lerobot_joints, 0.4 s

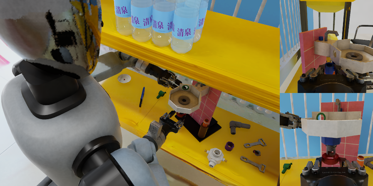R joints -49 61 -36 114 29 -8 55, 460 25 159, 95 24 -21, 25 -97 0, 44. L joints 40 -53 -17 -91 -26 17 61, 523 86 231, 33 -91 -26, -94 -34 0, 25. Camera -61 -361 924, 42 56 -71, 80 -60 0
{"right_j1.pos": -48.6, "right_j2.pos": 61.3, "right_j3.pos": -35.9, "right_j4.pos": 114.0, "right_j5.pos": 28.7, "right_j6.pos": -8.0, "right_j7.pos": 55.3, "right_grip.pos": 42, "left_j1.pos": 40.4, "left_j2.pos": -53.1, "left_j3.pos": -17.3, "left_j4.pos": -90.9, "left_j5.pos": -25.8, "left_j6.pos": 16.8, "left_j7.pos": 61.5, "left_grip.pos": 24}

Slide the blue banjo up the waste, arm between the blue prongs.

{"right_j1.pos": -48.7, "right_j2.pos": 61.2, "right_j3.pos": -35.5, "right_j4.pos": 114.9, "right_j5.pos": 29.6, "right_j6.pos": -8.6, "right_j7.pos": 55.4, "right_grip.pos": 32, "left_j1.pos": 40.4, "left_j2.pos": -53.1, "left_j3.pos": -17.3, "left_j4.pos": -90.9, "left_j5.pos": -25.9, "left_j6.pos": 16.8, "left_j7.pos": 61.5, "left_grip.pos": 14}
